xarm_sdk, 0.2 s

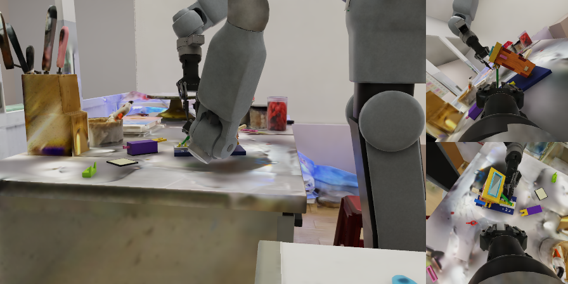R 533 -112 94, -8 22 -97, 87 49 4, 27. L 504 5 56, 36 -92 -14, -74 -19 -65, 19. Camera 256 1110 236, 17 -97 -18, -99 -17 0
right.set_servo_cartesian([532.7, -111.6, 93.9, 177.6, -13.4, 120.2])
right.set_gripper_position(227)
left.set_servo_cartesian([504.4, 4.5, 56.0, -101.9, -48.6, -149.9])
left.set_gripper_position(157)

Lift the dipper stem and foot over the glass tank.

right.set_servo_cartesian([530.7, -124.5, 94.1, 176.8, -10.3, 128.8])
right.set_gripper_position(237)
left.set_servo_cartesian([503.8, 7.1, 63.4, -102.6, -48.9, -149.0])
left.set_gripper_position(168)
